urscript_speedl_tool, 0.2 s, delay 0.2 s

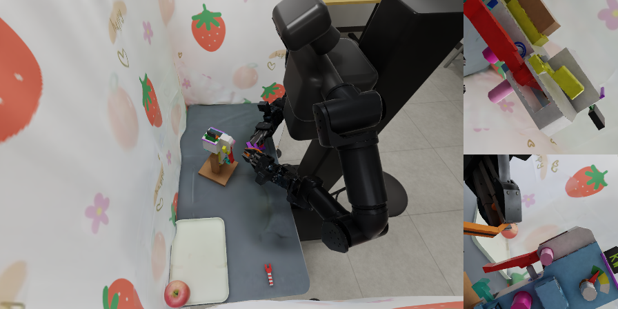R 112 818 625, -54 -1 -84, -76 44 48, 28. L 65 787 544, -75 6 66, 35 -82 46, 16. Camera 956, 0 83 56, 100 0 0

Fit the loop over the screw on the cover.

speedl(in_tool([-0.013, 0.006, 0.064, 0.53, -0.18, 0.28]), a=5) # right
rq_move(189) # right
speedl(in_tool([0.034, -0.021, -0.038, -0.60, -0.18, 0.20]), a=5) # left
rq_move(255) # left
